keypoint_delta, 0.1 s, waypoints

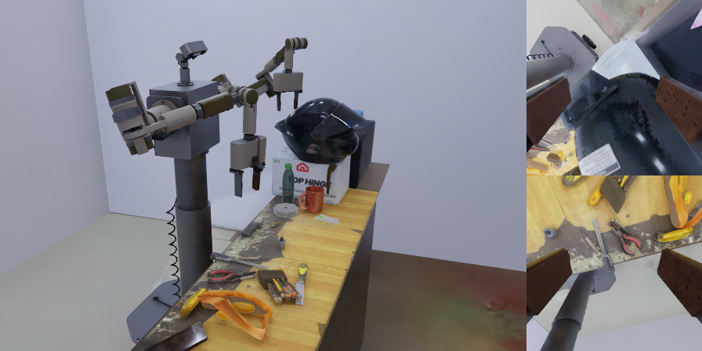R -52 561 1408, -4 100 -5, -58 -6 -81, 84. L 117 466 2244, -1 100 0, 89 1 45, 84. Camera 872, 0 34 94, 100 0 0

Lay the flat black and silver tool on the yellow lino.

R531569552513505461469491505 L500500500501500500501500500
